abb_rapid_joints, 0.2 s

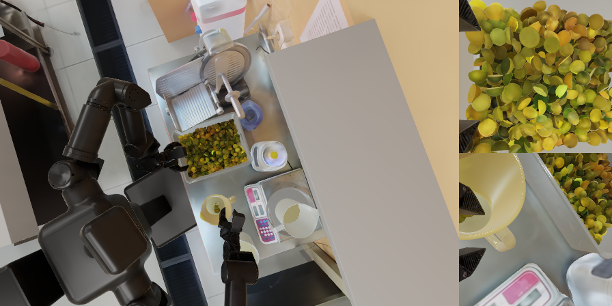R joints 89 -106 -63 -128 -88 38 -8, 323 -179 177, 18 41 -89, 71 -68 -17, 42. L joints 87 138 18 -136 104 -32 57, 257 170 101, 40 -8 -91, -20 -98 0, 103. Camera 438 12 1362, 2 5 -100, 87 -49 0
T_ROB_R: MoveAbsJ [89.2,-106.0,-63.0,-127.5,-87.8,38.1,-7.8], vmax, fine, tool0;
T_ROB_R: g_MoveTo 41.7;
T_ROB_L: MoveAbsJ [87.3,137.6,18.0,-135.6,103.8,-31.6,56.9], vmax, fine, tool0;
T_ROB_L: g_MoveTo 102.8;

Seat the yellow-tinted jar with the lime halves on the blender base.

T_ROB_R: MoveAbsJ [91.3,-108.1,-62.1,-125.4,-86.7,35.8,-8.0], vmax, fine, tool0;
T_ROB_R: g_MoveTo 42.5;
T_ROB_L: MoveAbsJ [90.3,135.7,16.2,-137.6,99.5,-32.5,59.9], vmax, fine, tool0;
T_ROB_L: g_MoveTo 103.0;
